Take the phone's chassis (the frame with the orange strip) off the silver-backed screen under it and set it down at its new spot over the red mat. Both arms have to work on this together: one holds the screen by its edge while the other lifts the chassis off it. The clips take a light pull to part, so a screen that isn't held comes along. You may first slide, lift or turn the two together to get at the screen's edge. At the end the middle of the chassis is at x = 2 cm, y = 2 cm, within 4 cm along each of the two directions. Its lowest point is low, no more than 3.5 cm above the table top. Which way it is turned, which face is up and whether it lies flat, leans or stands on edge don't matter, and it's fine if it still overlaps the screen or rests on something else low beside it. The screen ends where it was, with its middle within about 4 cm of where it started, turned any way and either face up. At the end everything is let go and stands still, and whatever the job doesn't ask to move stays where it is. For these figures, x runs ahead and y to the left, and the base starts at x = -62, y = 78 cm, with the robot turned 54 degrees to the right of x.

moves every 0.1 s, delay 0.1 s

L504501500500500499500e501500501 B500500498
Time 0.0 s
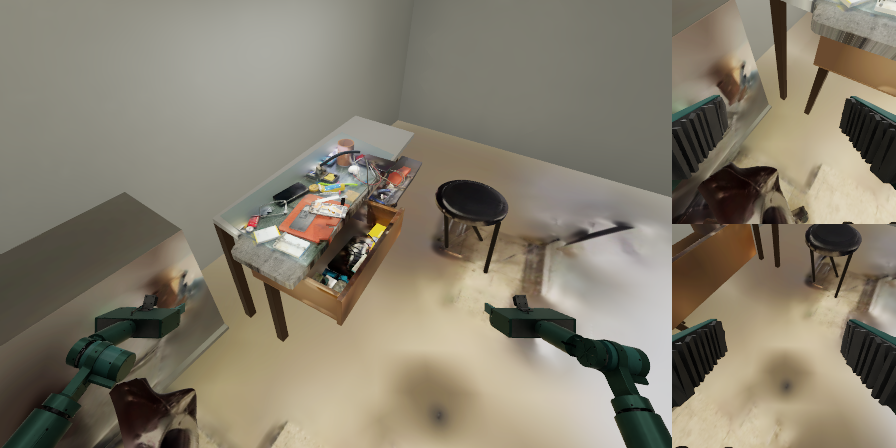C542 R613694375498566575600501501080e617645248 L379695374498567574600503500080e380644248 E500543

R501502498 L515507499497500496500e504500504
R501501498 L532511501495499492500e507500510
L548513501494498488500e511500514
L561515499492499485500e514500518
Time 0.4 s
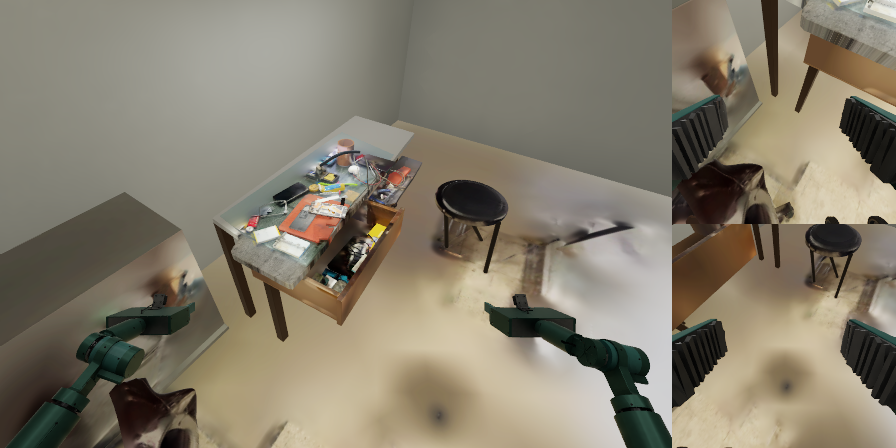C542 R613694375498566575600501501080e617645248 L392698375505570571600491502080e382644252 E500543

L573516497489499483500e517499523
L581514495486498483500e520497527
L587511490484497483500e523496530
L589508485483497484500e524494530
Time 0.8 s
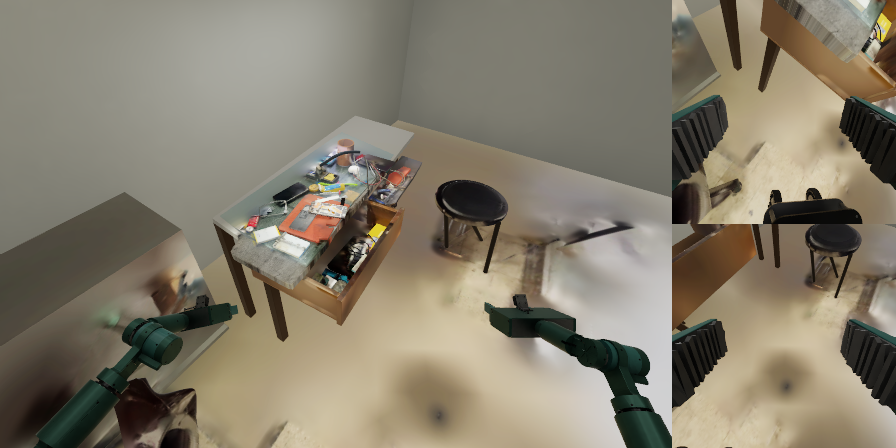C542 R613694375498566575600501501080e617645248 L426703373523579557594466510080e390643262 E500543

L588506479482497486500e525491531
L583503475480496489500e526489533
L575500471479495493500e528486534
L566497469480495496500e528484532
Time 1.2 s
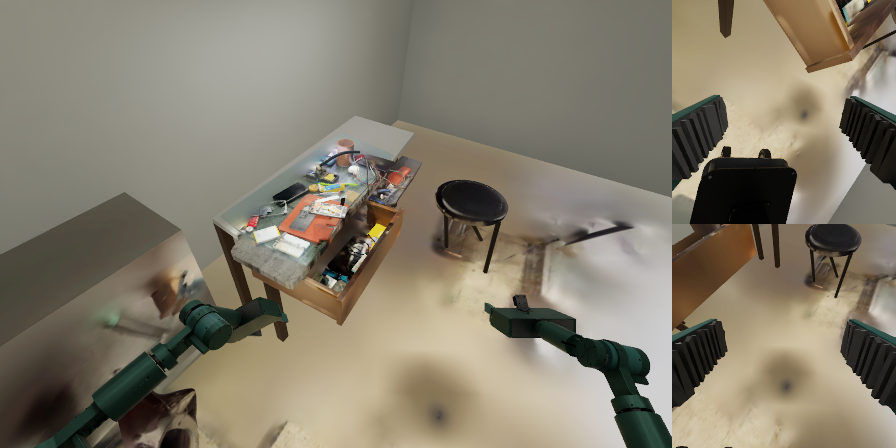C542 R613694375498566575600501501080e617645248 L461705363534587535585455529080e400638276 E500543

L556496468481494500500e528482531
L544494469482493503500e528479530
L533493472484492506500e527478527
L522492476486490509500e526477525
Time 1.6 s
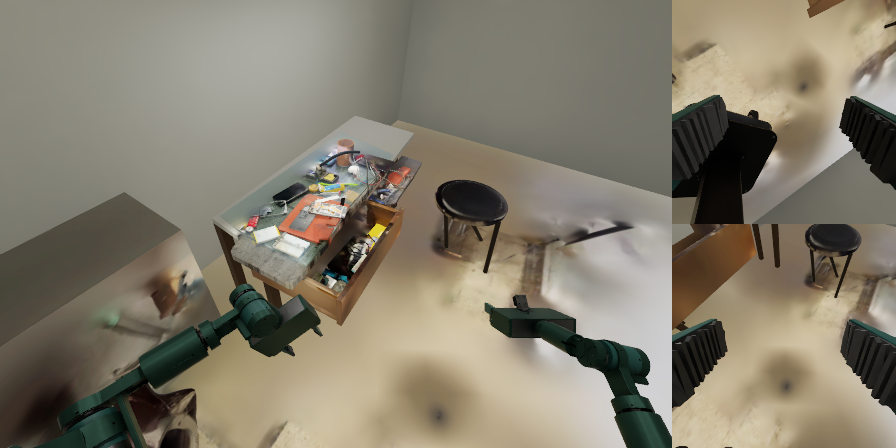C542 R613695375498566575600501501080e617645248 L481703349529595513581468549080e411630288 E500543

L513491480489490510500e524477522
L507490485491490511500e522478519
L501490489493489511500e521478516
L498489492496490511500e517481513
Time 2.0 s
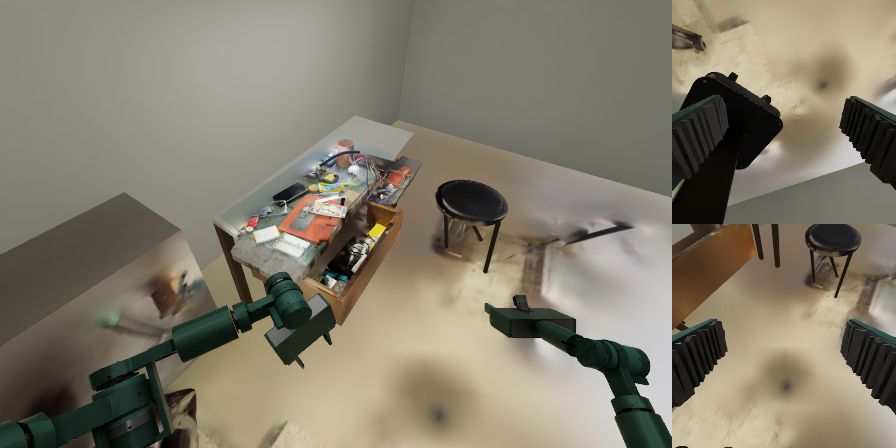C542 R613695375498566575600501501080e617645248 L485698342513599503574488566080e420621297 E500543

L496490495497491510500e514483511
L495491497498493508500e512486508
L495493498499495506500e508491505
L497497499500497503500e504495502
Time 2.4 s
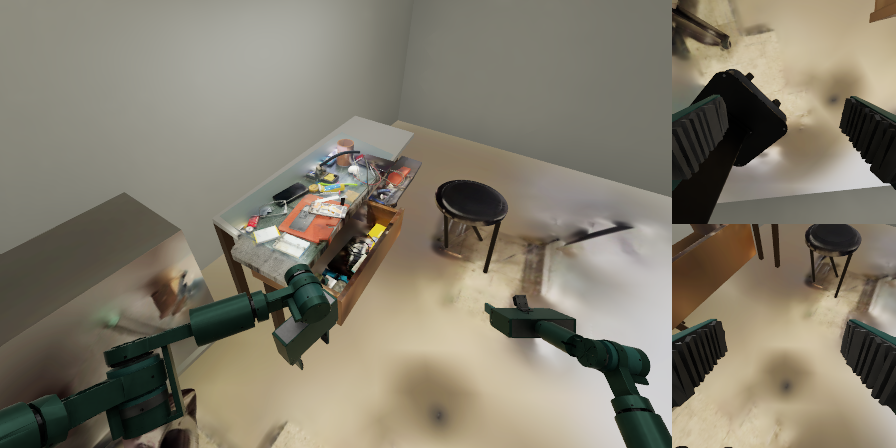C542 R613695375498566575600501501080e617645248 L483695341501600500567499574080e425615301 E500543

Le502498501
hold
hold
hold
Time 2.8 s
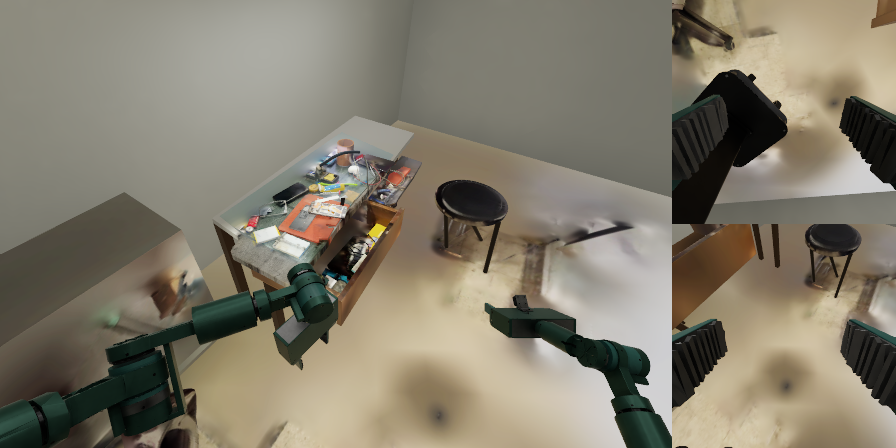C542 R613695375498566575600501501080e617645248 L483694341501600501566499575080e426615301 E500543

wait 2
R497501500e500500501
R489504499499498503500e501500502
R477509497497496506500e501500504
R465513495495494509500e500499507
R454514493493492512500e501499509
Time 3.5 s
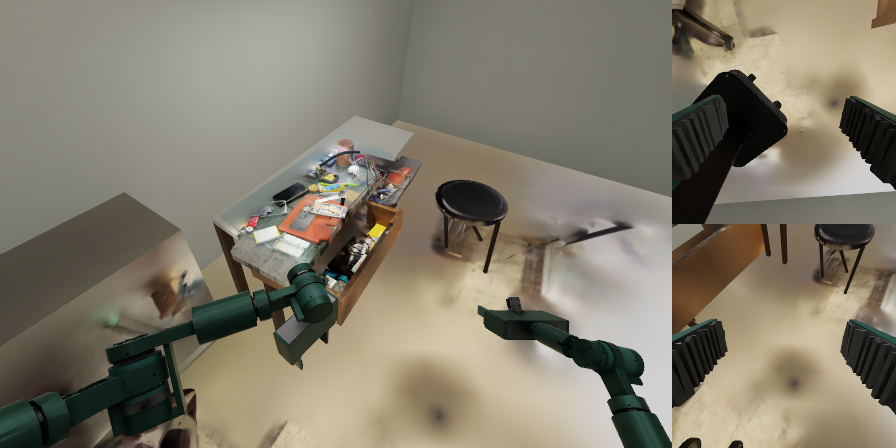C542 R604698373489568572599509506080e617645249 L483694341501600501566499575080e426615301 E500543

R446514489492491514500e501499510
R439513485492489516500e501499510
R434512480491488517500e502499511
R431508476489487519500e502498513
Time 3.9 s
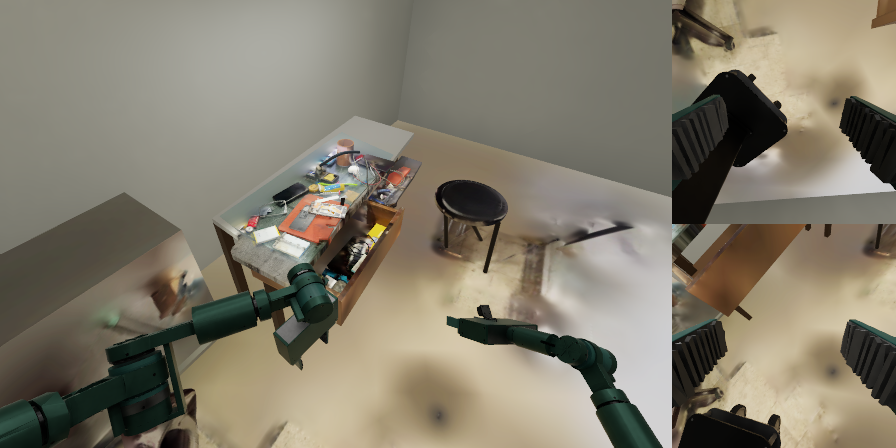C542 R578704366462571559592533519080e618644253 L483694341501600501566499575080e426615301 E500543

R430503471489486520500e502498514
R432497468489487520500e503497514
R435493464488487520500e503497515
R441488463488487521500e503497516
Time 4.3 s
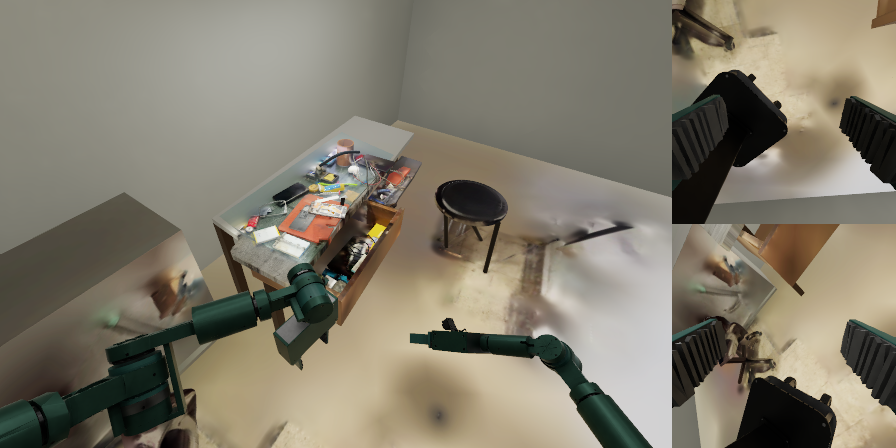C542 R548704352432564536573562528080e619643259 L483694341501600501566499575080e426615301 E500543

R448483463488487521500e503496516
R456480465488489520500e503496517
R463477468488490519500e504495516
R471475472489492519500e503495516
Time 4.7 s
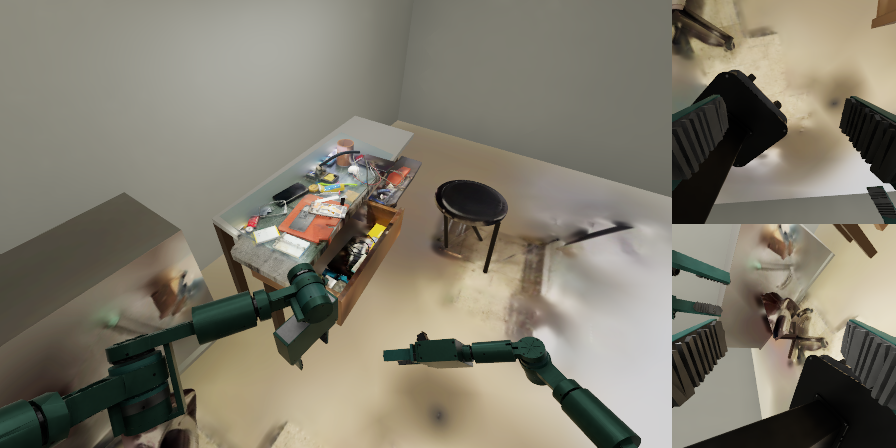C542 R529695336411544512546585524080e620642265 L483694341501600501566499575080e426615301 E500543

R479474478490494518500e504495514
R486476482490495516500e504495515
R492477488491496515500e503495514
R496478493492498514500e503495513
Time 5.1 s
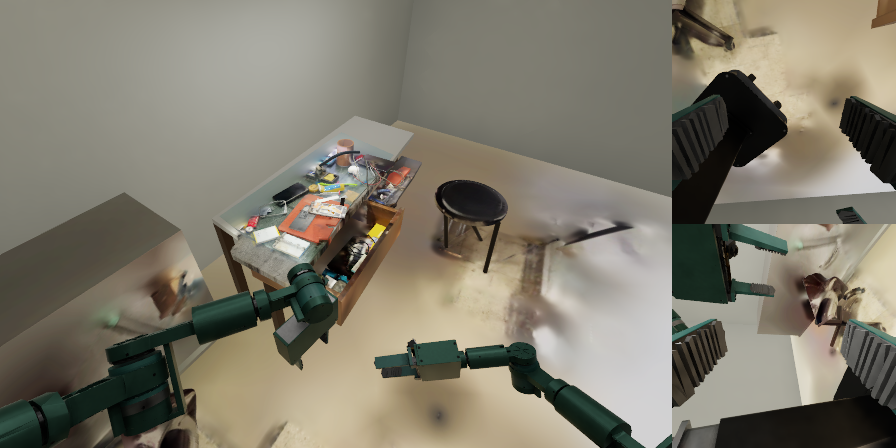C542 R522685328402521500521597514080e622640271 L483694341501600501566499575080e426615301 E500543

R499480497493500512500e503495512
R503484501494500510500e503495510
R505487503495501509500e502496510
R505489504496502507500e503496508
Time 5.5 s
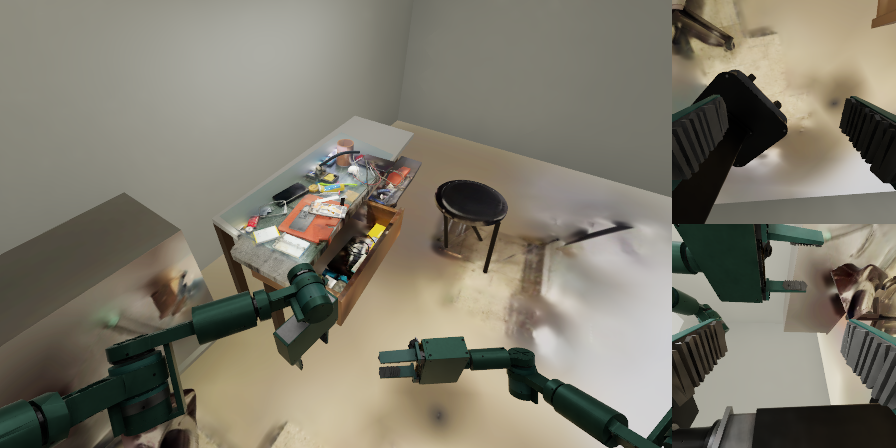C542 R523678327400505499505600505080e623638275 L483694341501600501566499575080e426615301 E500543

R505492504497501505500e502497506
R504494504498501504500e500498505
R502496503e501499503
R501498501e501499501
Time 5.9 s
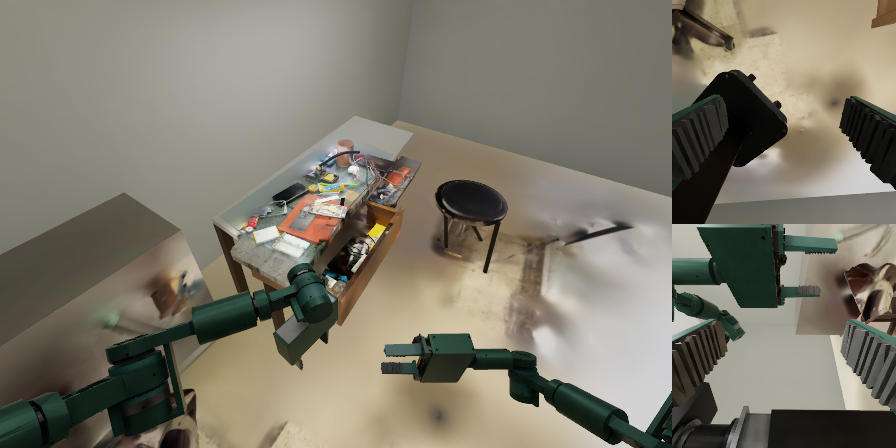C542 R525675329400500500500600501080e624637278 L483694341501600501566499575080e426615301 E500543

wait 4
B504497502
B509495504
B513492506
B516490505
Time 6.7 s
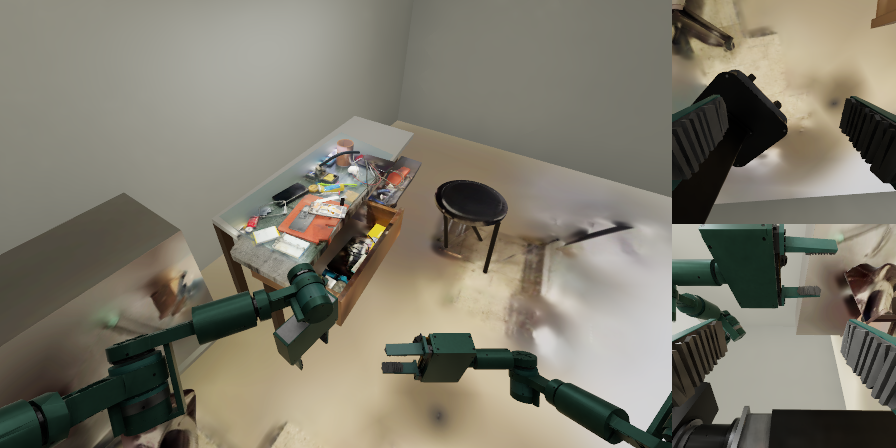C542 R525675329400500500500600501080e624637278 L483694341501600501566499575080e426615301 E500543

B517490506
B517489507
B517490507
B516489507
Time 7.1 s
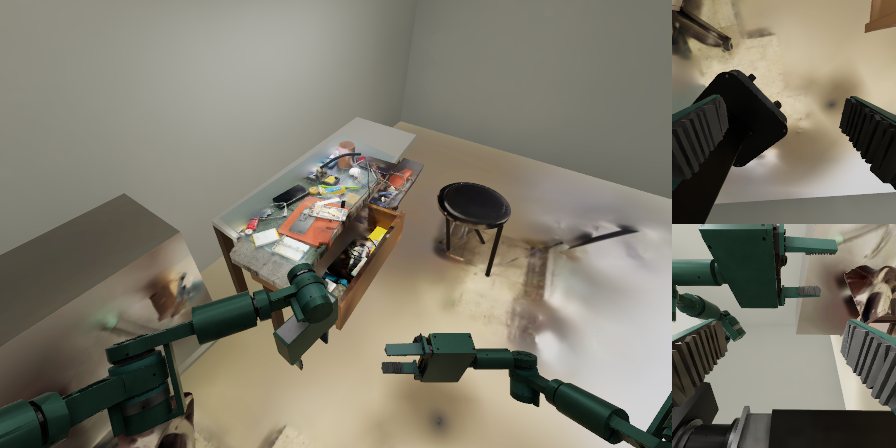C542 R525675329400500500500600501080e624637278 L483694341501600501566499575080e426615301 E500543

B516489507
B516489507
B517490507
B517490507
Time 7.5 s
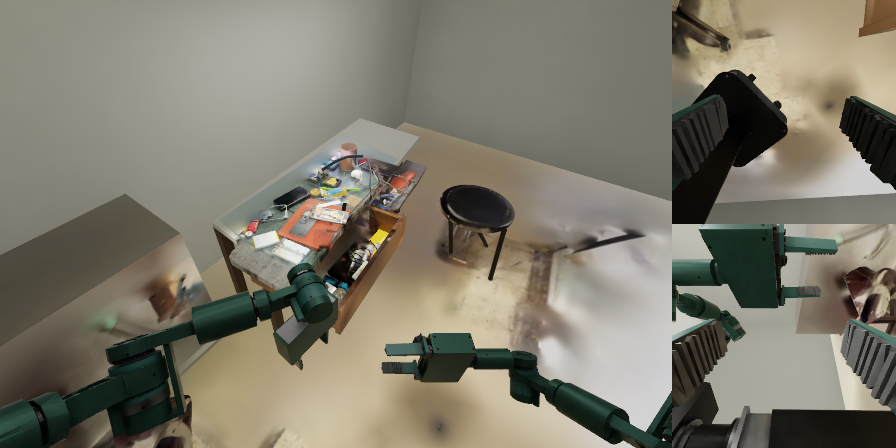C542 R525675329400500500500600501080e624637278 L483694341501600501566499575080e426615301 E500543

B517490506
B517489507
B517489507
B517489507
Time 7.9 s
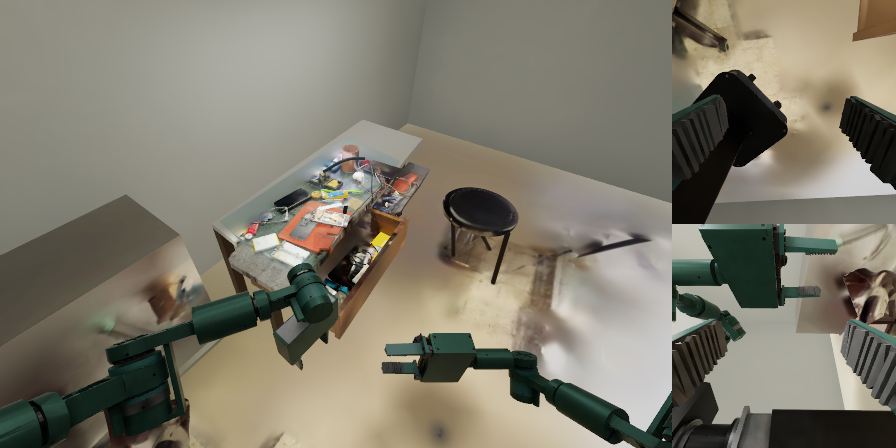C542 R525675329400500500500600501080e624637278 L483694341501600501566499575080e426615301 E500543

B517489507
B517490507
B517490507
B517490507
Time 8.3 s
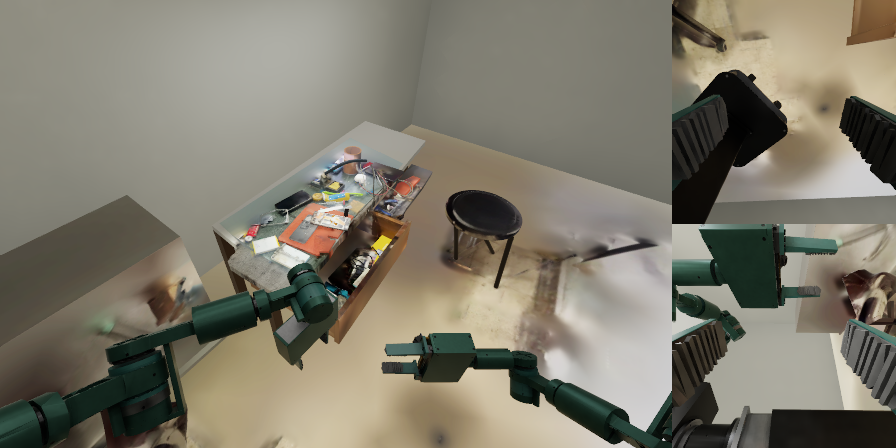C542 R525675329400500500500600501080e624637278 L483694341501600501566499575080e426615301 E500543

B516489507
B516489507
B516489507
B517489507
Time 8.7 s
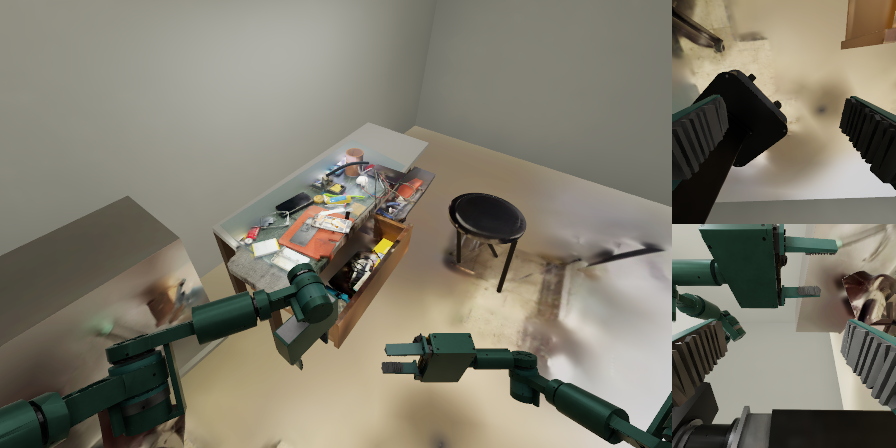C542 R525675329400500500500600501080e624637278 L483694341501600501566499575080e426615301 E500543

B517490506
B517490507
B517490507
B517489507
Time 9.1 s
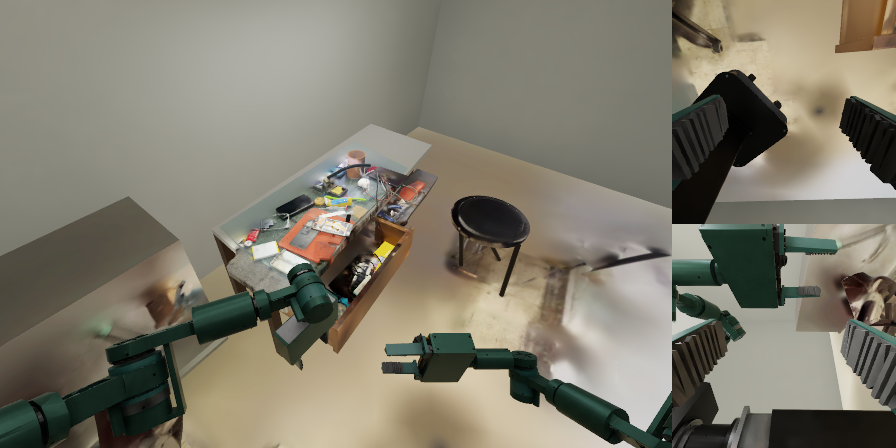C542 R525675329400500500500600501080e624637278 L483694341501600501566499575080e426615301 E500543

B517489507
B517489507
B516489507
B516489507
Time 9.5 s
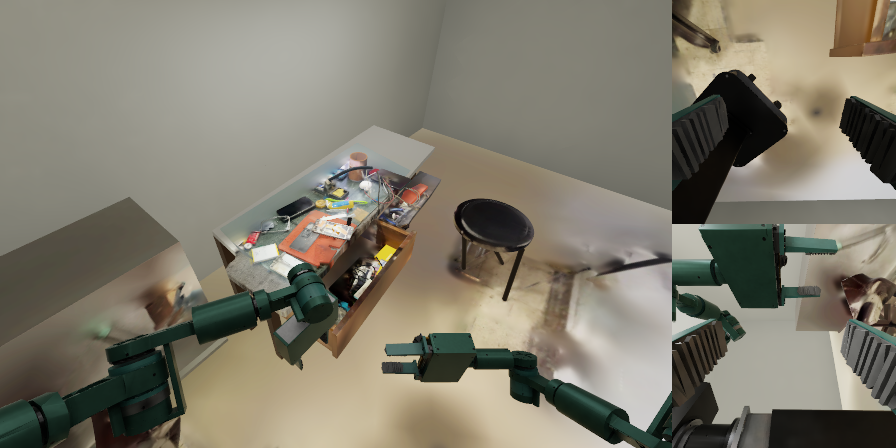C542 R525675329400500500500600501080e624637278 L483694341501600501566499575080e426615301 E500543

B516489507
B517490507
B517490506
B517490507
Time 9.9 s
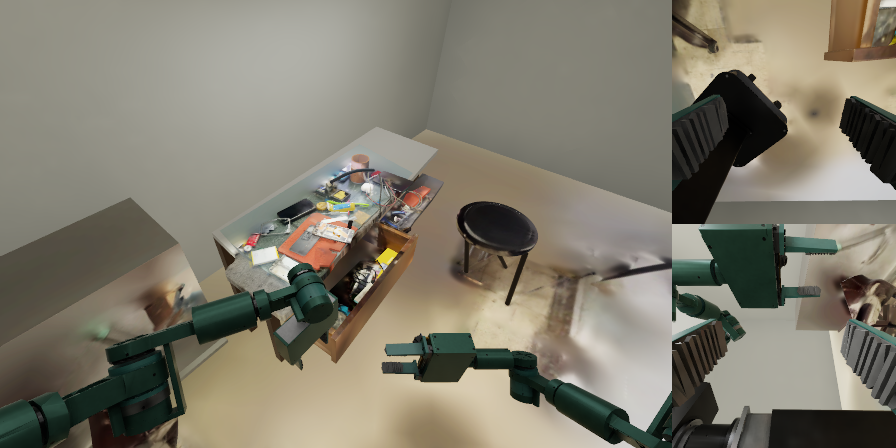C542 R525675329400500500500600501080e624637278 L483694341501600501566499575080e426615301 E500543

B517489507
B517489507
B517489507
B517489507
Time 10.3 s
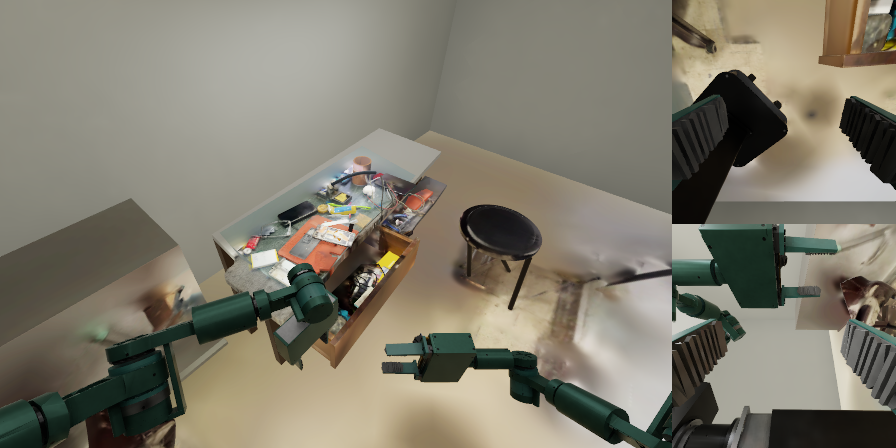C542 R525675329400500500500600501080e624637278 L483694341501600501566499575080e426615301 E500543

B516489507
B516489507
B516490507
B517490507
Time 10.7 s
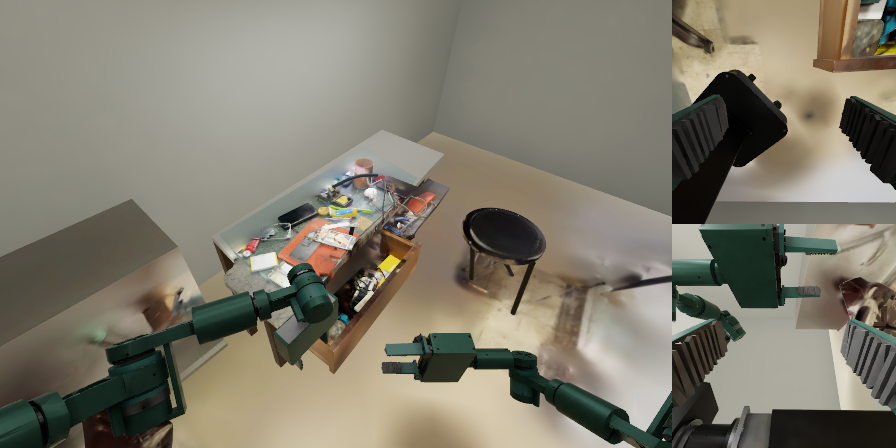C542 R525675329400500500500600501080e624637278 L483694341501600501566499575080e426615301 E500543

B517490507
B517489507
B517489506
B516489507
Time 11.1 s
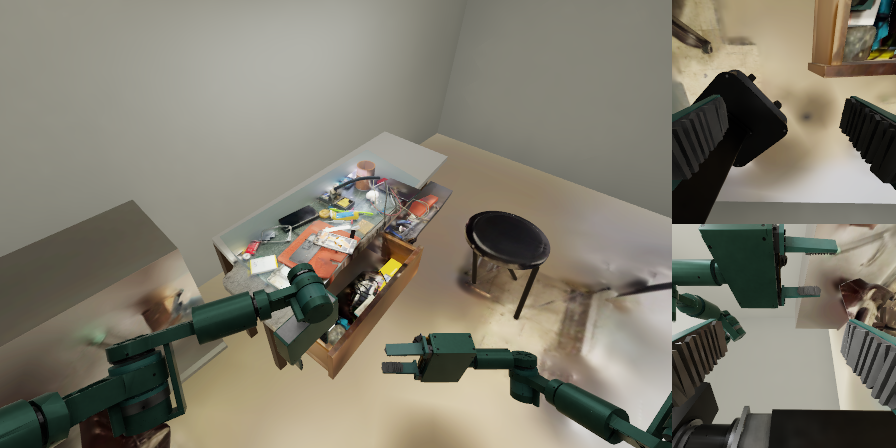C542 R525675329400500500500600501080e624637278 L483694341501600501566499575080e426615301 E500543

B516489507
B516489507
B517489507
B517489507
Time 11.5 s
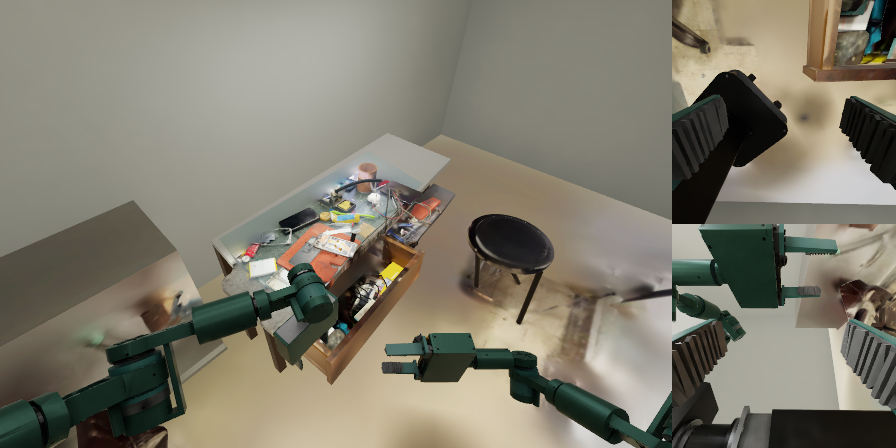C542 R525675329400500500500600501080e624637278 L483694341501600501566499575080e426615301 E500543

B517489507
B517490507
B516490506
B516490507
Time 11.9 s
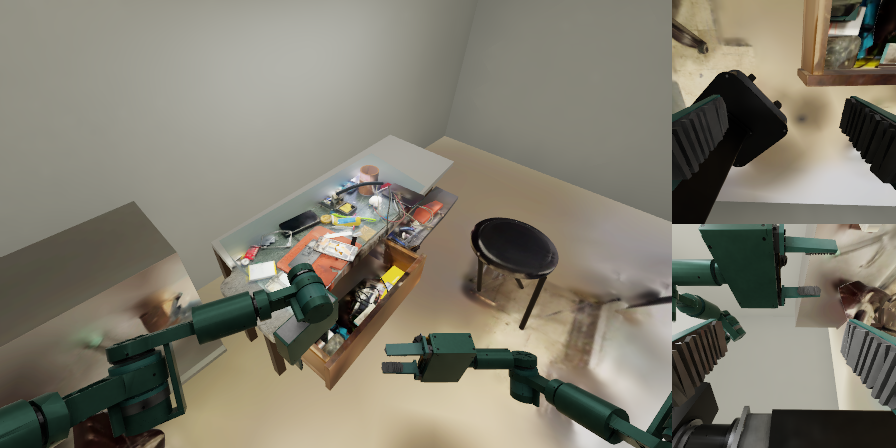C542 R525675329400500500500600501080e624637278 L483694341501600501566499575080e426615301 E500543

B516489507
B517489507
B517489507
B517489507
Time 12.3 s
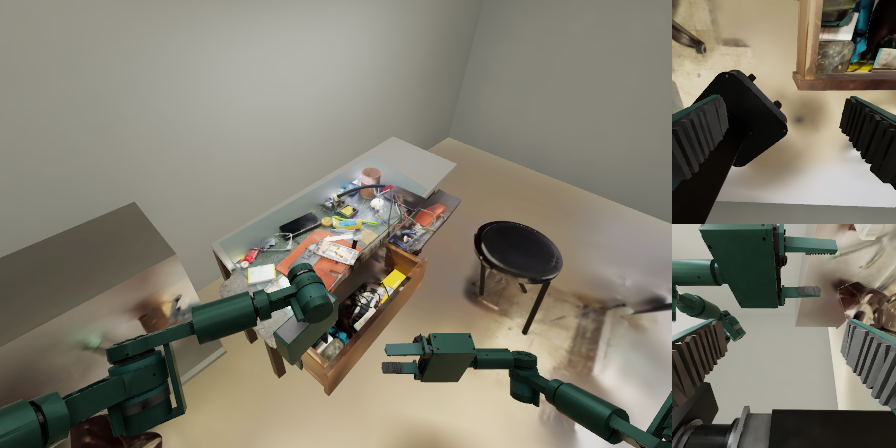C542 R525675329400500500500600501080e624637278 L483694341501600501566499575080e426615301 E500543

B517489507
B516489507
B516489507
B516489507
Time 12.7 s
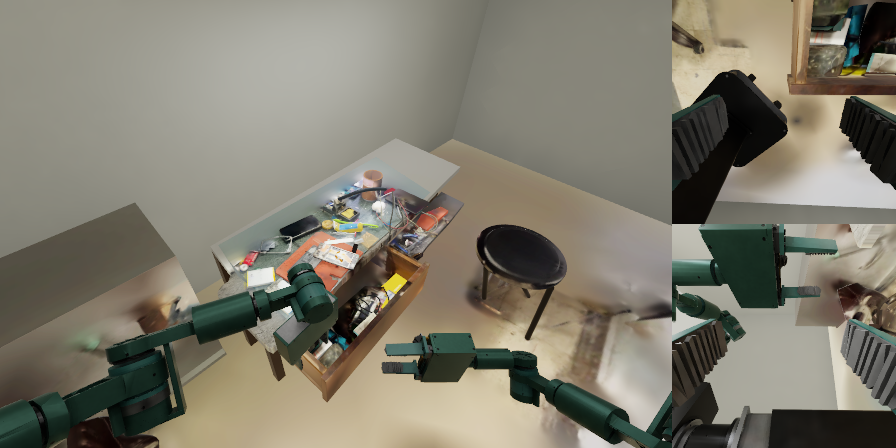C542 R525675329400500500500600501080e624637278 L483694341501600501566499575080e426615301 E500543

B517490507
B517490507
B517490507
B517489507
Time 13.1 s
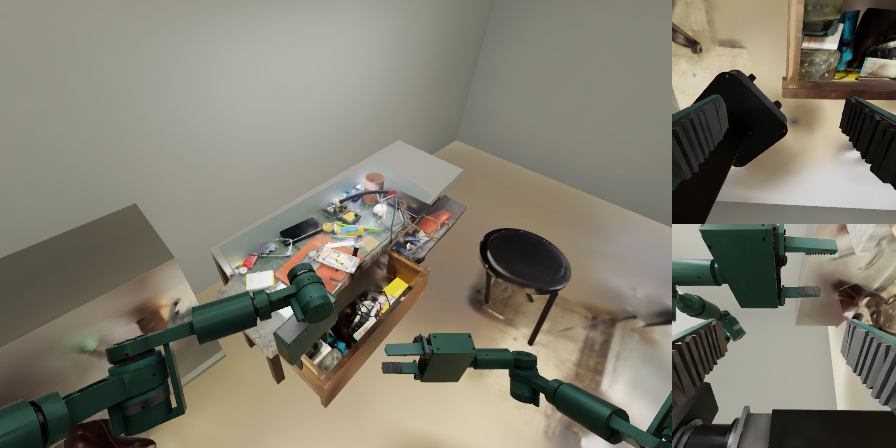C542 R525675329400500500500600501080e624637278 L483694341501600501566499575080e426615301 E500543

B516489507
B516489507
B516489506
B516489507
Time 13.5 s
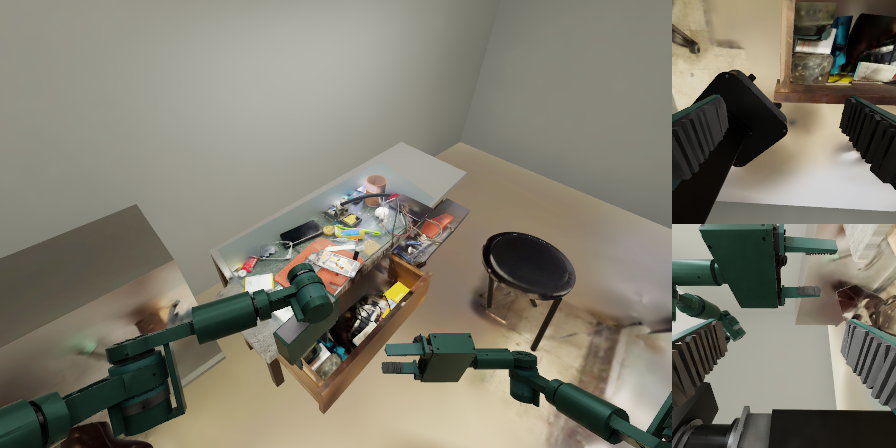C542 R525675329400500500500600501080e624637278 L483694341501600501566499575080e426615301 E500543

B517489507
B517489507
B517489507
B517489507
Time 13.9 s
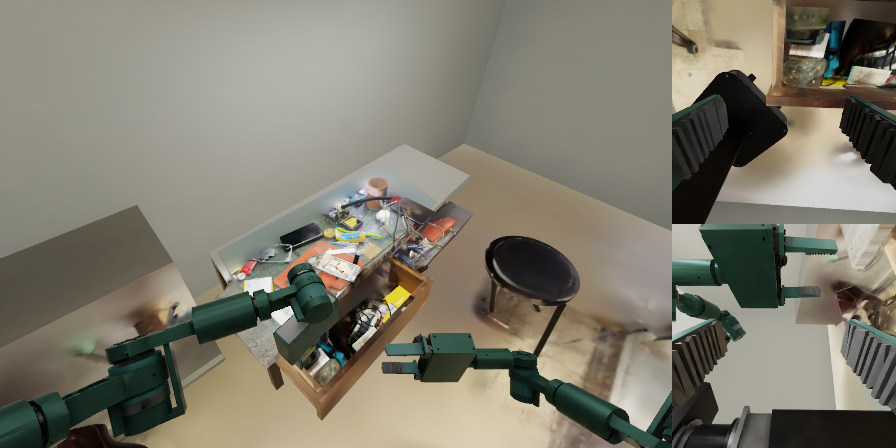C542 R525675329400500500500600501080e624637278 L483694341501600501566499575080e426615301 E500543

B516489507
B516489507
B516490507
B516490507
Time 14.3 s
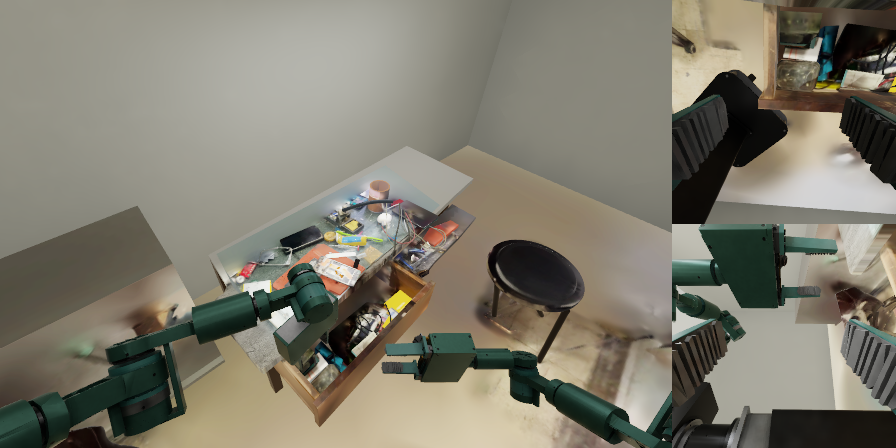C542 R525675329400500500500600501080e624637278 L483694341501600501566499575080e426615301 E500543

B517490507
B517489507
B517489507
B516489506
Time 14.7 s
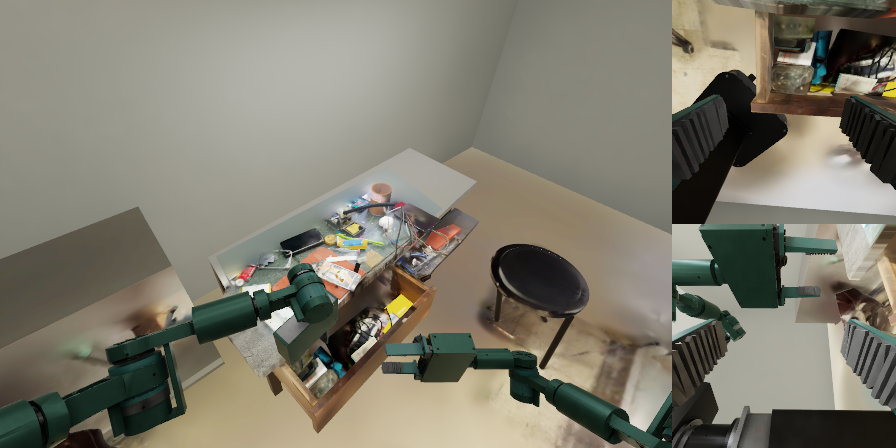C542 R525675329400500500500600501080e624637278 L483694341501600501566499575080e426615301 E500543

B516489507
B516489507
B516489507
B517489507
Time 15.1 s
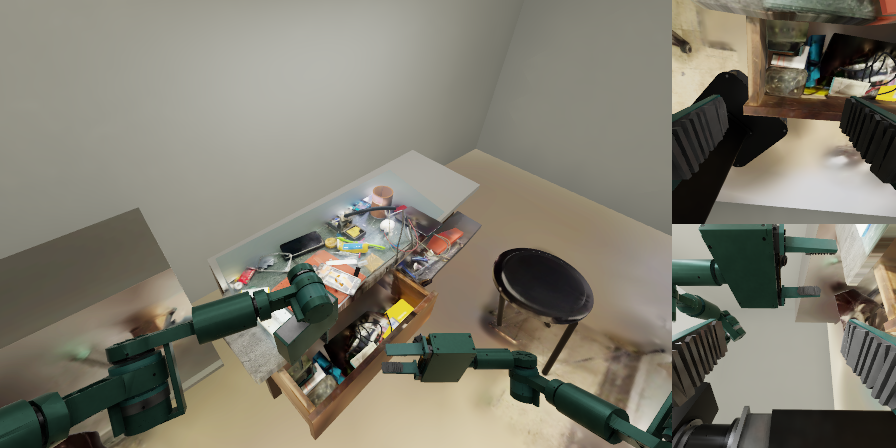C542 R525675329400500500500600501080e624637278 L483694341501600501566499575080e426615301 E500543

B517489507
B517489507
B516489507
B516489507
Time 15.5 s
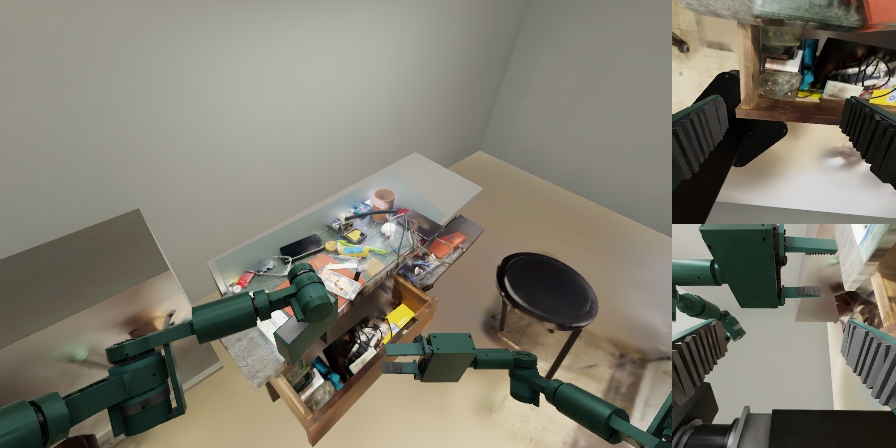C542 R525675329400500500500600501080e624637278 L483694341501600501566499575080e426615301 E500543

B516489507
B516489507
B517489507
B517490506
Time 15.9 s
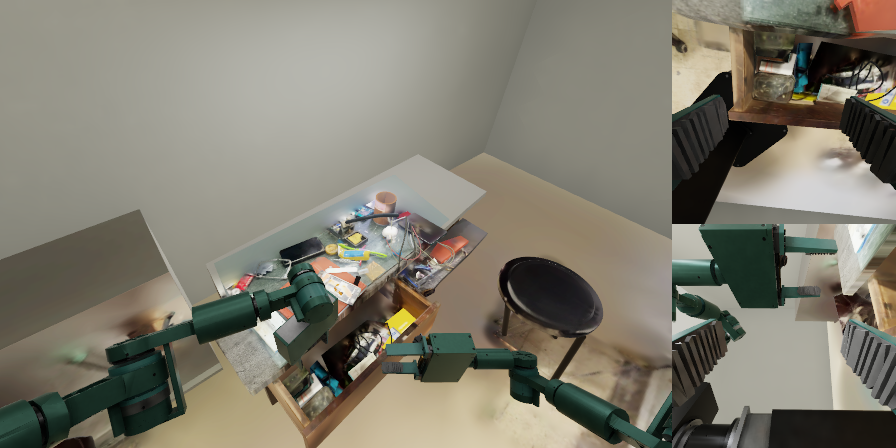C542 R525675329400500500500600501080e624637278 L483694341501600501566499575080e426615301 E500543

B517490506
B516490507
B516489507
B516489507
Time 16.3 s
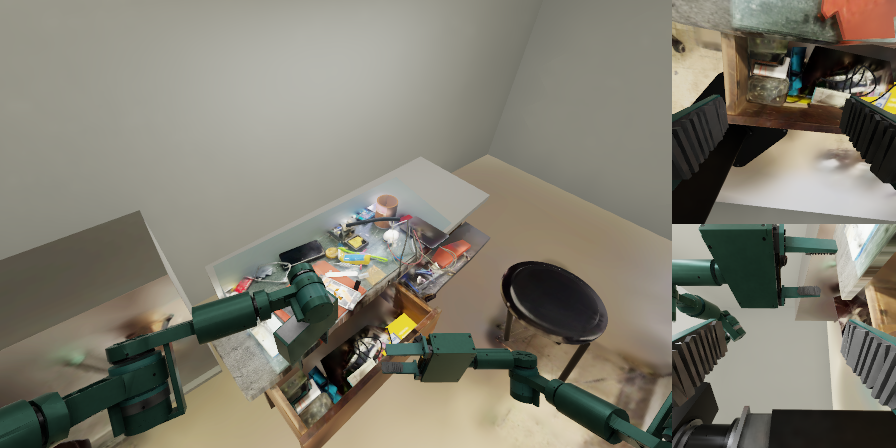C542 R525675329400500500500600501080e624637278 L483694341501600501566499575080e426615301 E500543

B516489507
B516489507
B516489507
B516489507
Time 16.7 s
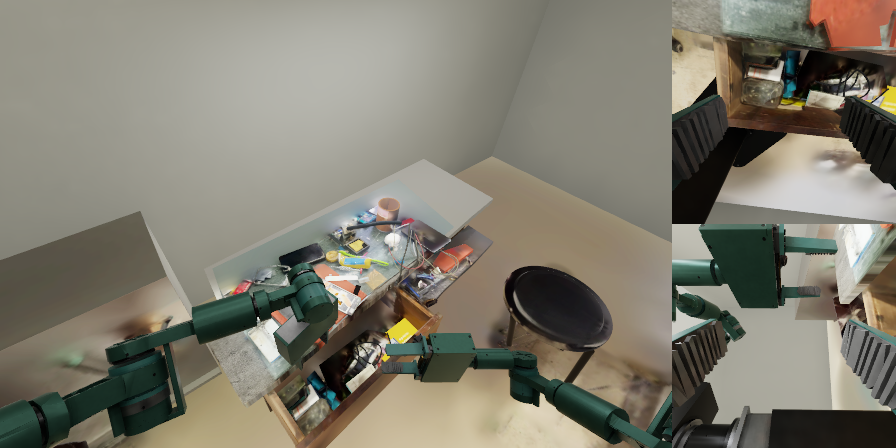C542 R525675329400500500500600501080e624637278 L483694341501600501566499575080e426615301 E500543

B517489507
B517489507
B517489507
B516489507
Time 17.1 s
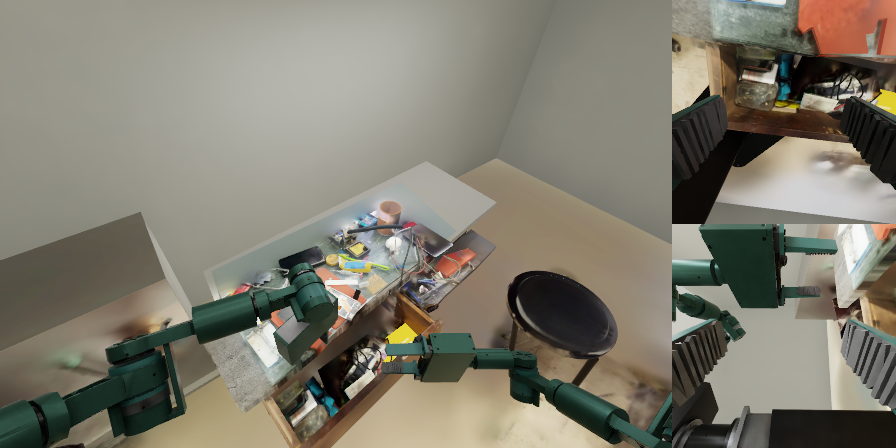C542 R525675329400500500500600501080e624637278 L483694341501600501566499575080e426615301 E500543

B516489507
B516489507
B516489507
B516489507
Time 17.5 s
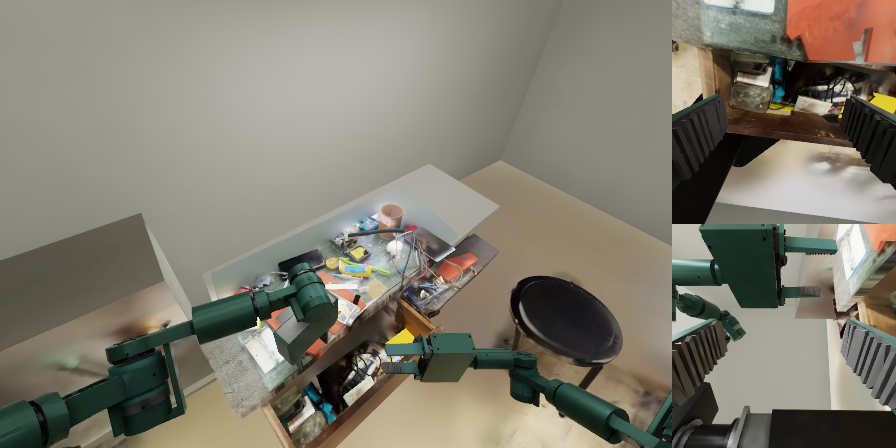C542 R525675329400500500500600501080e624637278 L483694341501600501566499575080e426615301 E500543

B516489507
B516489507
B517489507
B517489507
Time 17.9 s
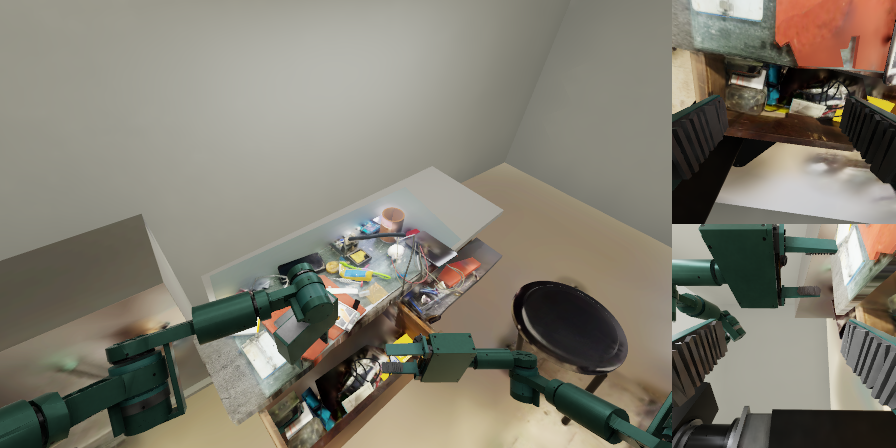C542 R525675329400500500500600501080e624637278 L483694341501600501566499575080e426615301 E500543

B517489507
B516489506
B516489506
B516490507
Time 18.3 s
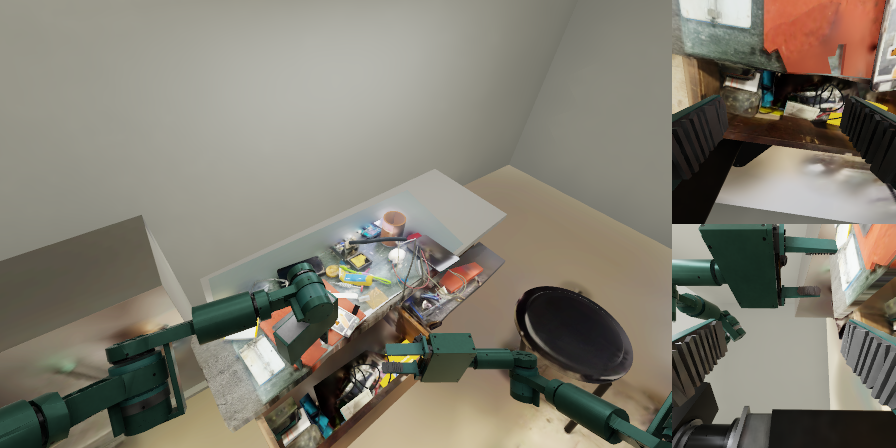C542 R525675329400500500500600501080e624637278 L483694341501600501566499575080e426615301 E500543

B516490507
B516489507
B516489507
B516489507
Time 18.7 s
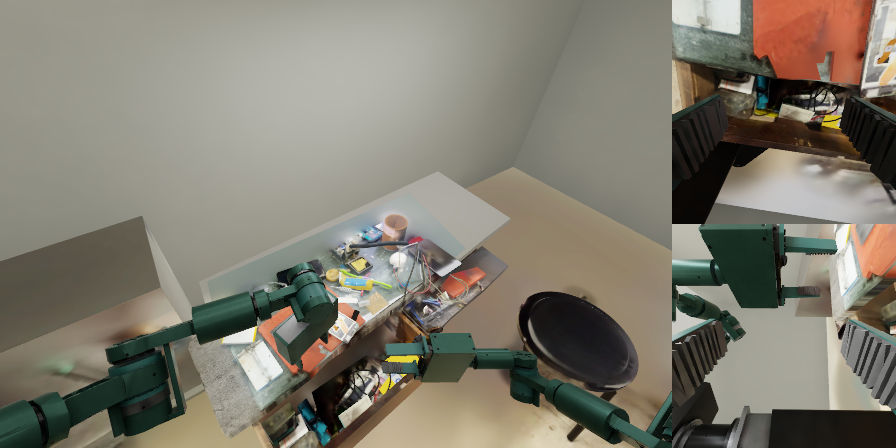C542 R525675329400500500500600501080e624637278 L483694341501600501566499575080e426615301 E500543

B516489507
B516489507
B516489507
B517489507
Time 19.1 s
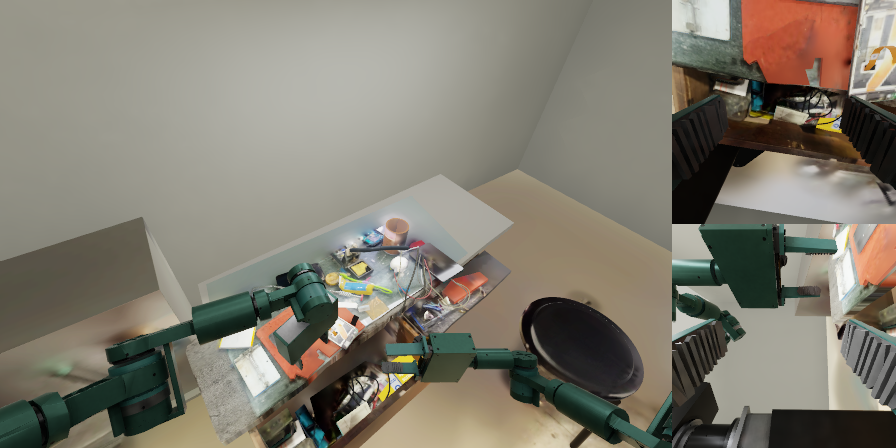C542 R525675329400500500500600501080e624637278 L483694341501600501566499575080e426615301 E500543

B517489507
B517489507
B516489507
B516489507
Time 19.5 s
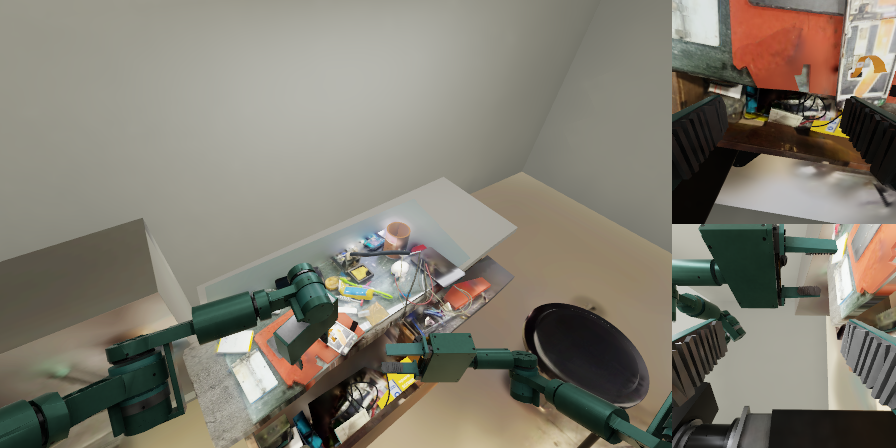C542 R525675329400500500500600501080e624637278 L483694341501600501566499575080e426615301 E500543

B516489507
B516489507
B516489507
B516489506
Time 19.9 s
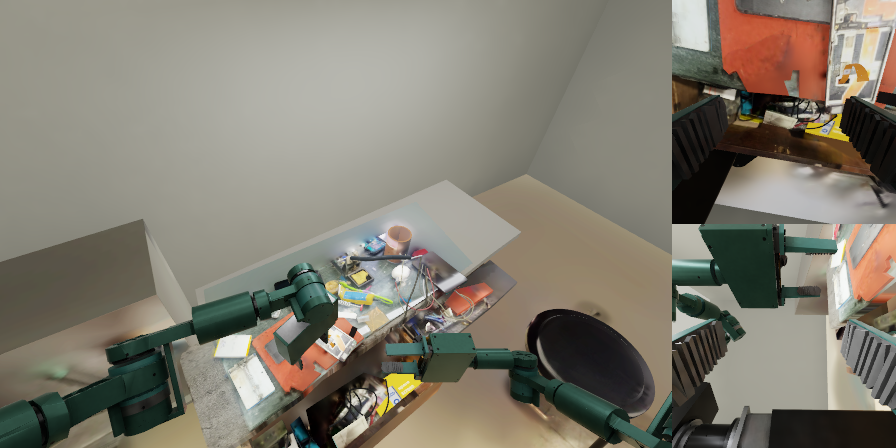C542 R525675329400500500500600501080e624637278 L483694341501600501566499575080e426615301 E500543

B516489507
B516489507
B516489507
B516489507
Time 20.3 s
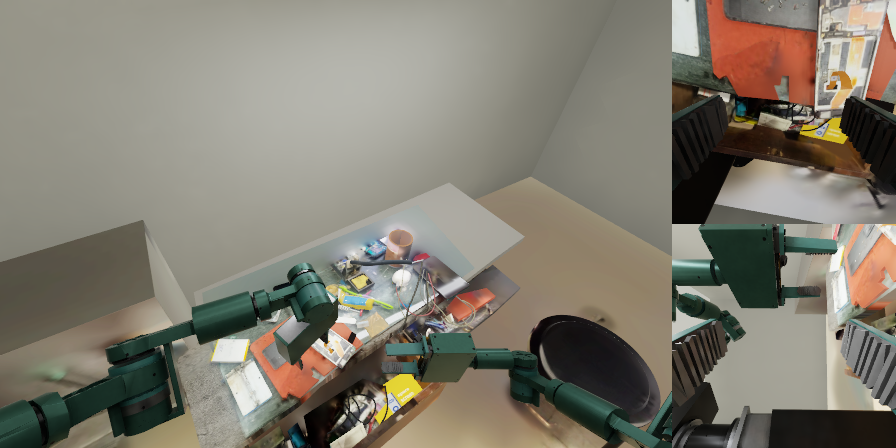C542 R525675329400500500500600501080e624637278 L483694341501600501566499575080e426615301 E500543

B516489507
B516489507
B516489507
B516489507
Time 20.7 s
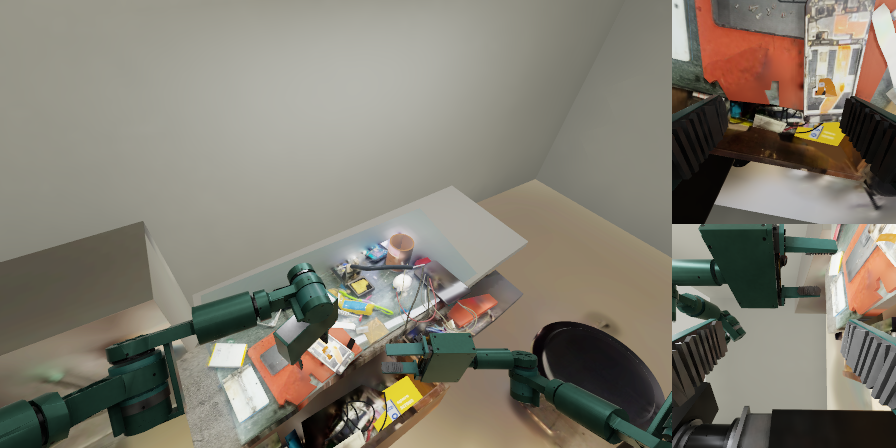C542 R525675329400500500500600501080e624637278 L483694341501600501566499575080e426615301 E500543

B516489507
B516489507
B517489507
B517489507
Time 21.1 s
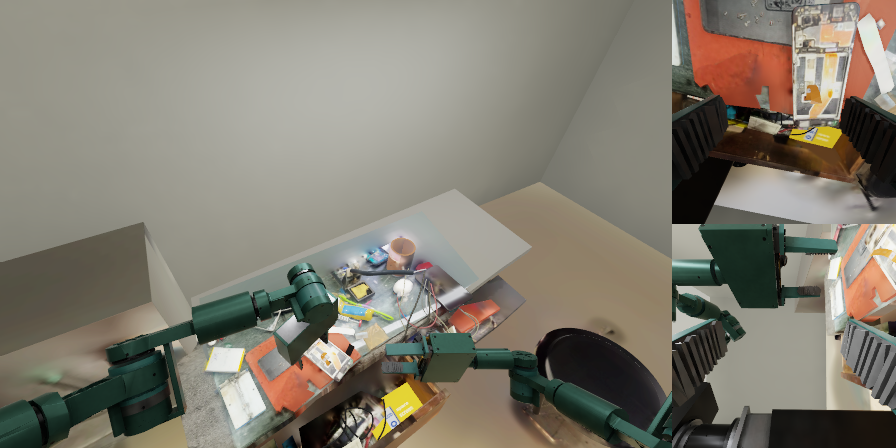C542 R525675329400500500500600501080e624637278 L483694341501600501566499575080e426615301 E500543

B516489506
B516489506
B516489507
B516490507
